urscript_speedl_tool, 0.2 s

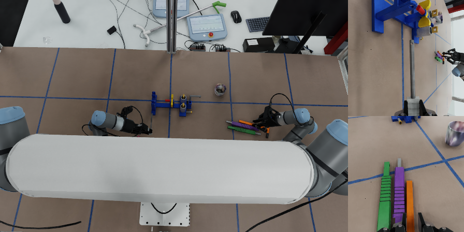R 519 1476 590, -54 82 18, 30 -1 95, 24. L -123 1397 505, 81 58 -3, 58 -82 -2, 22. Camera 1505, 1 92 40, 100 -1 0

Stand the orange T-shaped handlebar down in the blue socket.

speedl(in_tool([0.003, 0.001, -0.013, 0.00, 0.00, 0.00]), a=5) # right
rq_move(185) # right
speedl(in_tool([0.000, 0.000, 0.000, 0.00, 0.00, 0.00]), a=5) # left
rq_move(254) # left
